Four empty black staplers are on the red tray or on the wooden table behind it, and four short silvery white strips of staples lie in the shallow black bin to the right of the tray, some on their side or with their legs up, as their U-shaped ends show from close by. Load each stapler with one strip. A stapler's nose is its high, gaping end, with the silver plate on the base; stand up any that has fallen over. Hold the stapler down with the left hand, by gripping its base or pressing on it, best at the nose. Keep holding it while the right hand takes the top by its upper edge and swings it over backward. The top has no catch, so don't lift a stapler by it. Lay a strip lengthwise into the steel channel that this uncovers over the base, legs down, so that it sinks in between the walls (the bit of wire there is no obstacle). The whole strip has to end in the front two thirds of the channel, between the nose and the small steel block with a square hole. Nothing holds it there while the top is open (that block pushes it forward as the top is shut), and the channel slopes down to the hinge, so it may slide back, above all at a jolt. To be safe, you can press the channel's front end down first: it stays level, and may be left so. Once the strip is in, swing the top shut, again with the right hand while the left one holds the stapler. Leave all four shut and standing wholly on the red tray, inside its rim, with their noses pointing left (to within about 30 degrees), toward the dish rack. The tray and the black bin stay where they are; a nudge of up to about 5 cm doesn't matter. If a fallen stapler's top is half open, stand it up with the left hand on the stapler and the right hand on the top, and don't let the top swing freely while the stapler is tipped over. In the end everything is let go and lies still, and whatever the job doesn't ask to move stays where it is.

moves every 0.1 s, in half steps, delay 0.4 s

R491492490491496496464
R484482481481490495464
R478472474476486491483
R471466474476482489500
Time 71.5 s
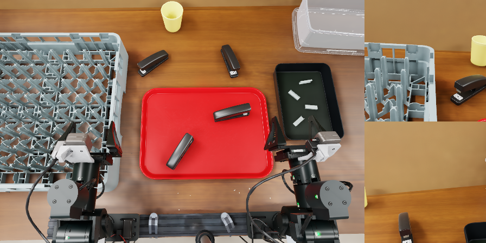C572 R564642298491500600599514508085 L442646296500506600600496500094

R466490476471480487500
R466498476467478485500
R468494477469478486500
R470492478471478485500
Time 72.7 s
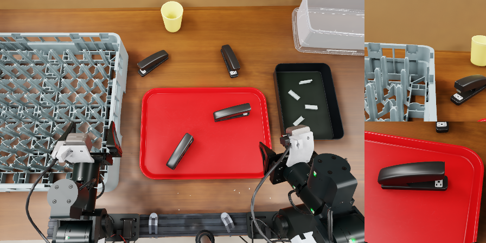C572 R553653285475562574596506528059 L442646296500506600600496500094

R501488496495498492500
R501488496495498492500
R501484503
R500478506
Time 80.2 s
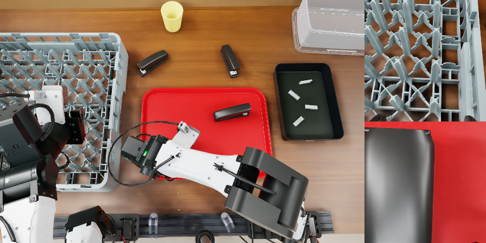C572 R498691284525593528584494446059 L429644303497565576600500504046

R491510512509500504500
R496506509508500501500
R499500508506500500500
R499498508
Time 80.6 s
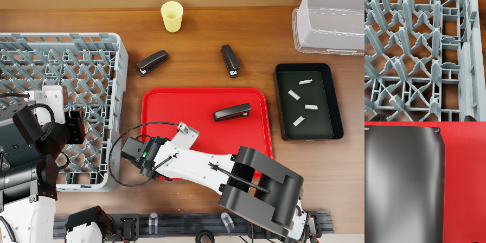C572 R497693285524592530583496445059 L429644303497565576600500504046

R499500508
R499500508
R499500508
R500498506
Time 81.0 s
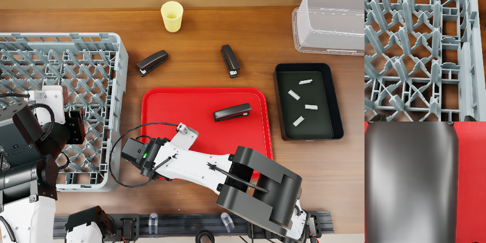C572 R496694286524592531584497445059 L429644303497565576600500504046

R500498504
hold
hold
hold
hold
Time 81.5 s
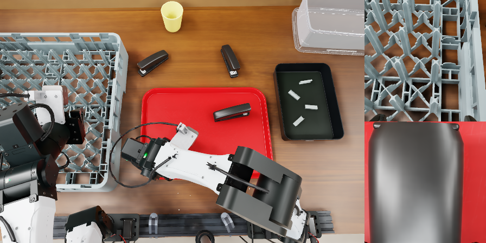C572 R496694286524592532584498445059 L429644303497565576600500504046

R498500499500500500460 L525520497499514497500
R498500499500500500460 L548540491500528496500
R498500499500500500463 L549544489498528495500
R500470500499500502472 L563550487498536493500
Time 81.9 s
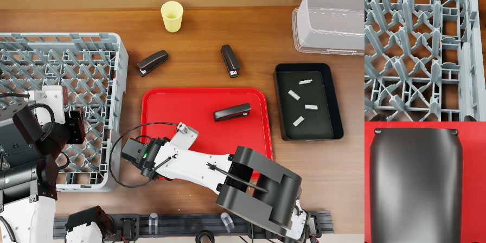C572 R496694287524591533584498445059 L429644303497565576600500504046

R503440499501500503472 L576544492501544492500
R499434502502500505472 L571540493503542493500
R490424509504488512490 L566534491503540493500
R487418512505474515490 L561530491503536493500
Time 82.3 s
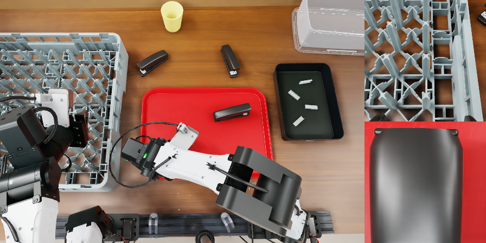C572 R497694287524591533583498445029 L433647303503566575600500496046

R498424512505460510490 L564530490501536492500
R510438512502452505490 L564532488501536492500
R518452513501446503490 L563534487498536493500
R521456517502444501490 L563536487498536493500
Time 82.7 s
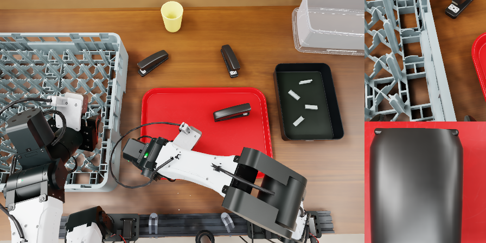C572 R499688286524591533585496448029 L440651303517564575598498479046

R526458521502444501490 L563534487498536493500
R526460521500444500490 L561534485499536491500
R525466518500442500490 L562532483499536491500
R523470517499442502490 L563532481499536491500
